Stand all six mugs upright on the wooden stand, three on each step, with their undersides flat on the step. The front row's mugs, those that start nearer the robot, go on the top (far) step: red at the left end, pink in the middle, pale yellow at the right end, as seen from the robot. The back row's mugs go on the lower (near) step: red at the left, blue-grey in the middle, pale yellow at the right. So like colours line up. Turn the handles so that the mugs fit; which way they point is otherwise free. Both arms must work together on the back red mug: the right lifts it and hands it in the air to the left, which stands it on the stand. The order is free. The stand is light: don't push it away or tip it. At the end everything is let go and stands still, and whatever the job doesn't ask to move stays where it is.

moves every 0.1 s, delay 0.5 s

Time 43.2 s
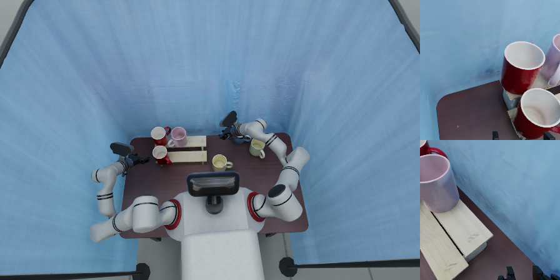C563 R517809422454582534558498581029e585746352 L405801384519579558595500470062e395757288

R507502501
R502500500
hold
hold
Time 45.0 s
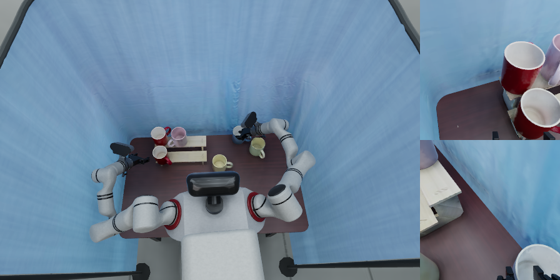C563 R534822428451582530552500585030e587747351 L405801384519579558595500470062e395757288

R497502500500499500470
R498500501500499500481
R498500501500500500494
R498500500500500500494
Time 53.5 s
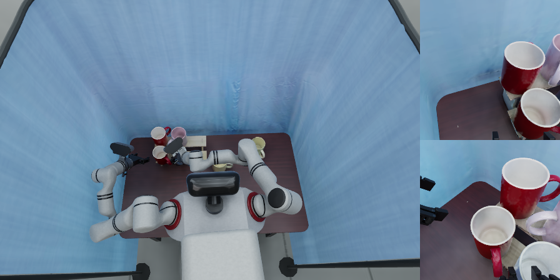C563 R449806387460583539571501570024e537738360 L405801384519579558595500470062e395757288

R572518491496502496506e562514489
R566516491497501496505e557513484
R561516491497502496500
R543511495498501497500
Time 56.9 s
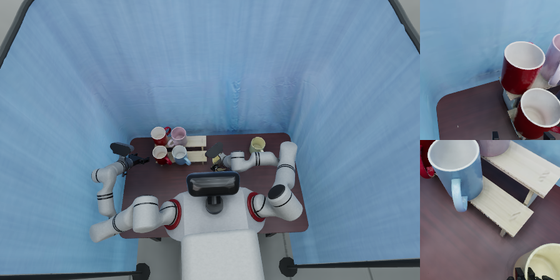C563 R500821382470591530571501570006e577744358 L405801384519579558595500470062e395757288

R499498502
R499498502
R499498503
R499498503
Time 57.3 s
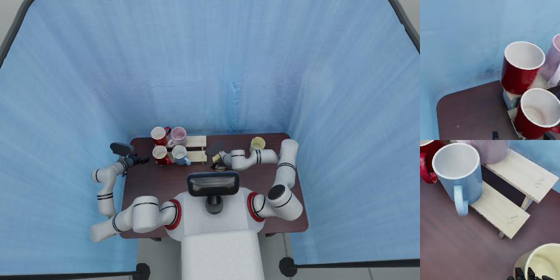C563 R500818382471591530571500570006e575741360 L405801384519579558595500470062e395757288

R499498502
R499498502
R499498503
R499498503
R499498502
R492488504
R485478506
R472461509
R466451509
R461453518
R462463524
R465480538e465488504
R465492548e464495500
R472502547
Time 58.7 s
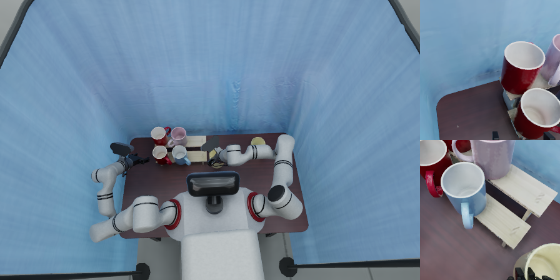C563 R491805385471591530572500569006e568735364 L405801384519579558595500470062e395757288

R473502542
R479501528
R485499517
R491499506
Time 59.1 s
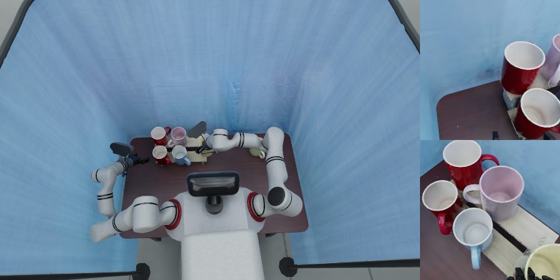C563 R479797400471591530571499570006e554728367 L405801384519579558595500470062e395757288

R495498503
R496498500
R497497501
R497497501
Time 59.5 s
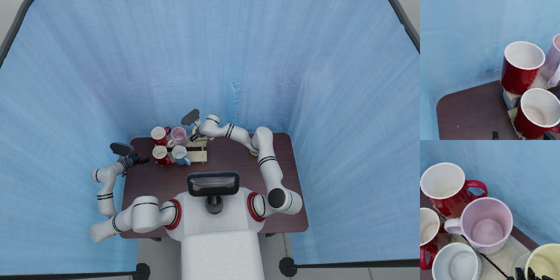C563 R472798413471591530572500570006e544726367 L405801384519579558595500470062e395757288

R498497501
R498497501
R498497501
R498498501
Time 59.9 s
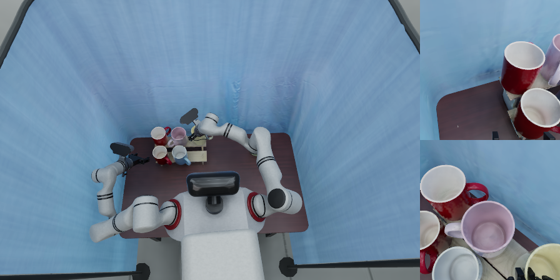C563 R471798413471591530571500570006e543726366 L405801384519579558595500470062e395757288

R498498501
R498498501
R499498501
R499498501
R499498501
R499498502
R499498502
R499503502
R499508502
R500511501
R501510500
R500506501
R500504501
R501502501500500499520
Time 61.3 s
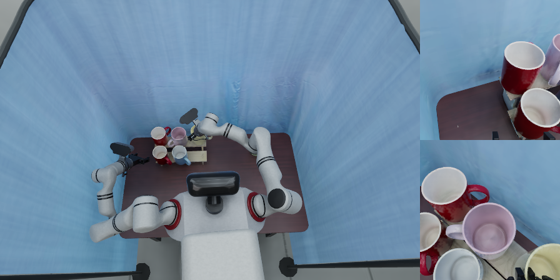C563 R470800414470590530572500570006e543727366 L405801384519579558595500470062e395757288

R501502500500500499520
R500501500500500500516
hold
R501502499
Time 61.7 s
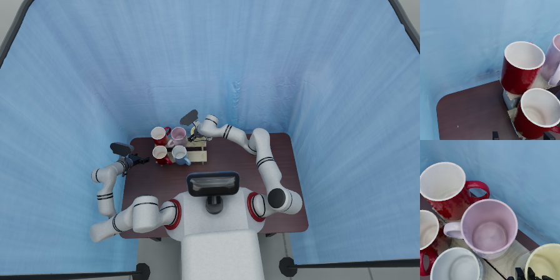C563 R470802414470590530572500570006e542728366 L405801384519579558595500470062e395757288

hold
hold
hold
hold
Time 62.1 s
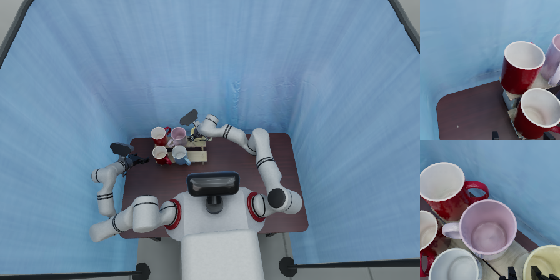C563 R470802414470590531572500570024e542728366 L405801384519579558595500470062e395757288

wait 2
R503489497
R506477494
R515469494
R522469494
R538486499
R549501503501500501500
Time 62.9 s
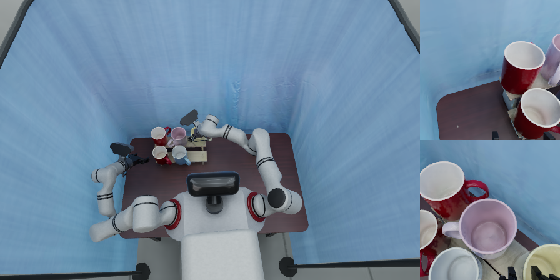C563 R471801413471591530572500570024e544727366 L405801384519579558595500470062e395757288

R561514506
R565517507501501500500
R567519507501502501500
R567519506e557519476
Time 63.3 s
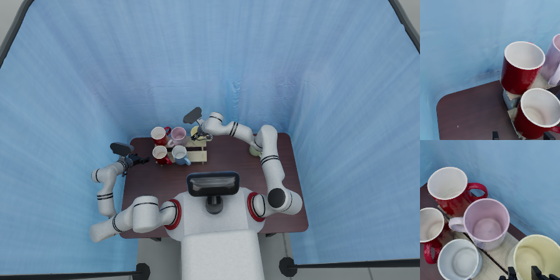C563 R481791410469590530571500571024e557726367 L405801384519579558595500470062e395757288

R567518506501502501500e553517471
R566518505
R567519505501501501505
R567518506501502502505
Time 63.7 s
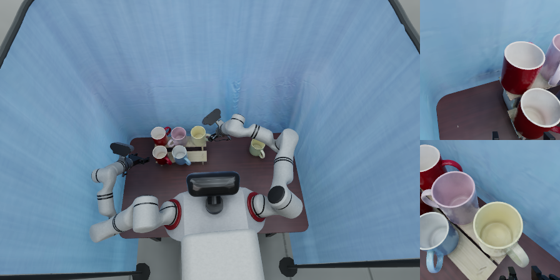C563 R503797412469589532570500571024e575730363 L405801384519579558595500470062e395757288

R567519505500503502500
R566518505
R565518504500502501500
R565517505501502502500e514508475
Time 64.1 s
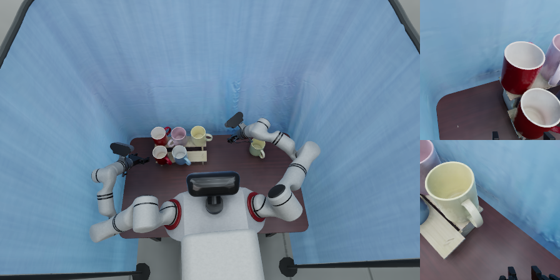C563 R529804413467589533570499571026e595735352 L405801384519579558595500470062e395757288

R558516504501502502500e508509481
R549516502500502502500
R530510501
R519505501
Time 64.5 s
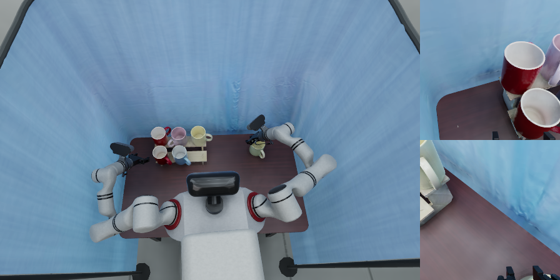C563 R555812415467588534570499571029e606737340 L405801384519579558595500470062e395757288

R506501501
hold
hold
hold
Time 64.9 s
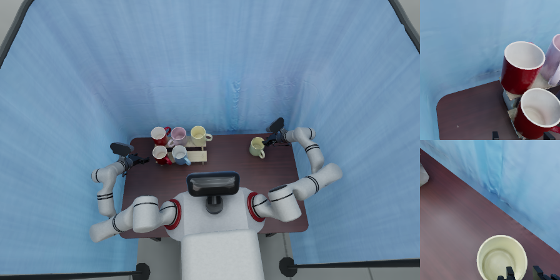C563 R576818416466587536571499570029e609739334 L405801384519579558595500470062e395757288

hold
R490501509
R480503517
R477509518
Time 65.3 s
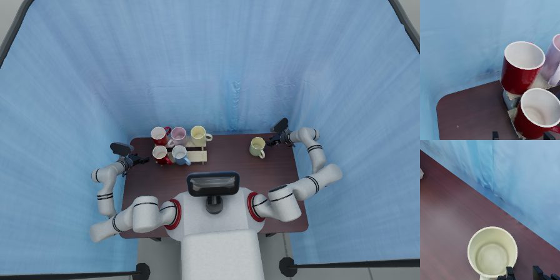C563 R577819416466587536572500570029e607740336 L405801384519579558595500470062e395757288

R482516515
R491521508
R495520504
R499518501
R499516501
R498509501500500500471
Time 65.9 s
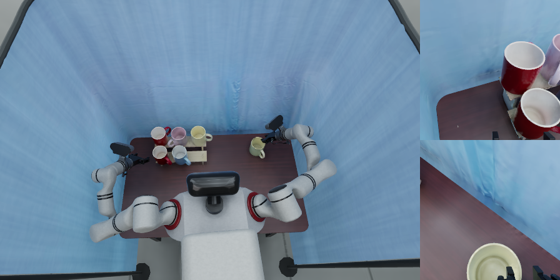C563 R571823423465587536572500570029e603742340 L405801384519579558595500470062e395757288

R498503500500500500471
R499500501500500500482
R499500501500500500495
R499499500500500500495
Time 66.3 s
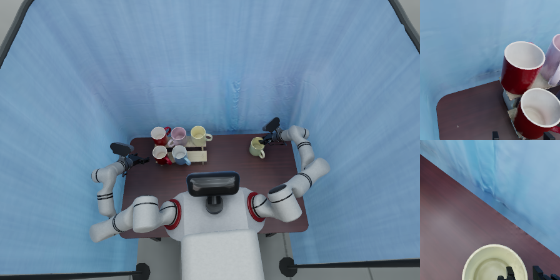C563 R570830423465587536571500570023e600744342 L405801384519579558595500470062e395757288

R499499500500500500495
R500496500
R500492501
R501479502
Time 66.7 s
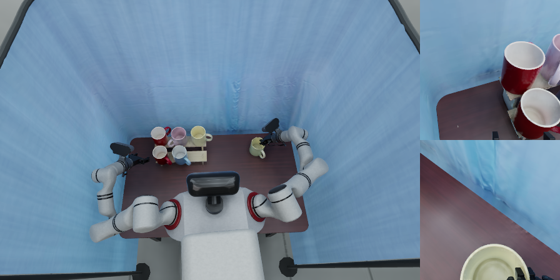C563 R570830423465587536572500570006e599745342 L405801384519579558595500470062e395757288

R501468502
R502469503
R502476503
R501487501
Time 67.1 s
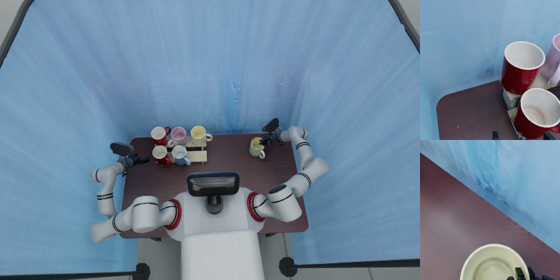C563 R570829423465587535572500570006e600744342 L405801384519579558595500470062e395757288

R500493502
R500497502
R500498502
R500498502
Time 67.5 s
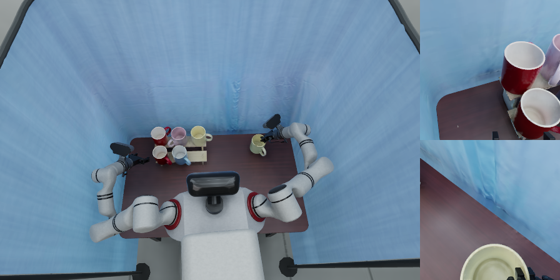C563 R570819423466587535572500570006e603740341 L405801384519579558595500470062e395757288

R500497502
R500497502
R500498502
R500498502
R500497502
R500497502
R500498502
R499498502
R488496498
R477494495
R459492488
R449492484
R440491481
R439491482
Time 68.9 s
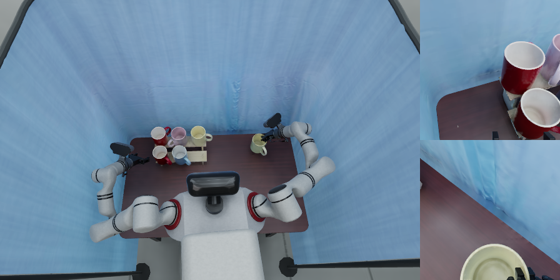C563 R569818422466587535572500569006e604739341 L405801384519579558595500470062e395757288

R437491481502499500495
R436492480
R436494479502500500495
R435494478502501500495e461521517
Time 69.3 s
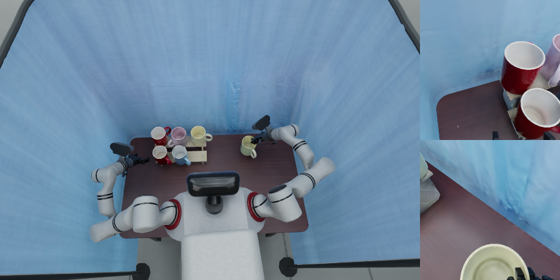C563 R549816416466587535573501568006e603741341 L405801384519579558595500470062e395757288

R434496479501501500495e452522517
R433497480501501501495
R434497488
R438496496501500501495
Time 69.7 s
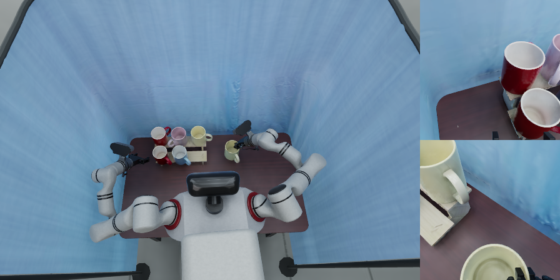C563 R522813407467587537575500566006e592746348 L405801384519579558595500470062e395757288

R454496503
R467497503501500500495
R484498504
R492497502
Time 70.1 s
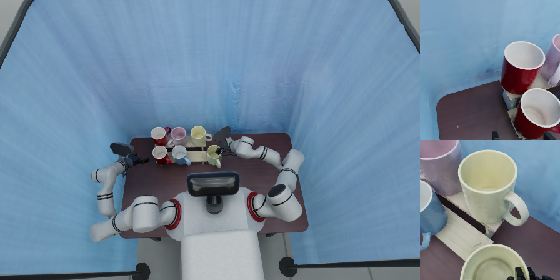C563 R500813401468587537576500564006e576751353 L405801384519579558595500470062e395757288

R498497502
R498497502
R498497502
R498498502
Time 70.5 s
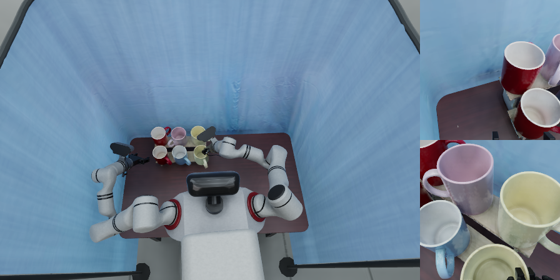C563 R487813402469587538577500563006e563751357 L405801384519579558595500470062e395757288

R498498501
R498497501
R498497501
R498497501
R498497501
R498498502
R499498502
R499498502
R499499502
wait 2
